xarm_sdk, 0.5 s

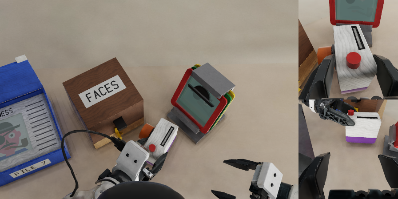R 211 -147 103, 31 90 -31, 94 -33 0, 66. L 272 -1 84, 77 -53 -34, -57 -82 -3, 49. Camera -3 -3 859, 45 3 -89, 7 -100 1
right.set_servo_cartesian([211.2, -147.4, 102.8, -179.8, -71.9, 70.6])
right.set_gripper_position(698)
left.set_servo_cartesian([271.9, -0.7, 84.1, -175.6, -69.8, -39.2])
left.set_gripper_position(514)

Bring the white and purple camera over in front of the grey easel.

right.set_servo_cartesian([210.5, -65.0, 104.7, -181.6, -70.1, 95.9])
right.set_gripper_position(694)
left.set_servo_cartesian([230.9, 4.9, 90.2, -180.1, -70.4, -70.2])
left.set_gripper_position(85)
